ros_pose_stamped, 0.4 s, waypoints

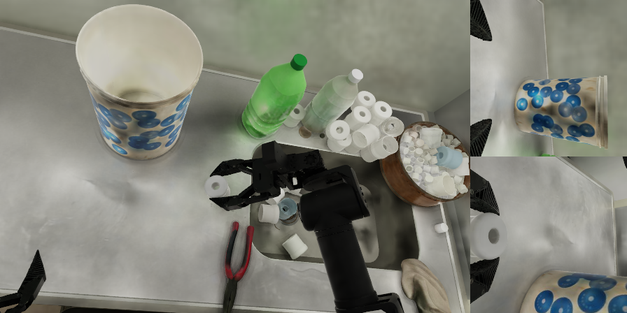R 433 -128 211, -8 78 -62, 100 6 -6, 56. L 266 229 293, 95 -14 -28, -15 -99 -1, 95. Camera 163 -4 984, 42 -20 -89, 6 -97 25
right_pose: {position: {x: 0.4326, y: -0.1284, z: 0.2113}, orientation: {x: -0.626, y: -0.644, z: -0.280, w: 0.337}}
right_gripper: {position: 0.0564}
left_pose: {position: {x: 0.2659, y: 0.2289, z: 0.2935}, orientation: {x: 0.797, y: -0.063, z: 0.599, w: 0.040}}
left_gripper: {position: 0.0946}

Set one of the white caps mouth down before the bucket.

right_pose: {position: {x: 0.3982, y: 0.0137, z: 0.2003}, orientation: {x: -0.527, y: -0.612, z: -0.381, w: 0.451}}
right_gripper: {position: 0.0437}
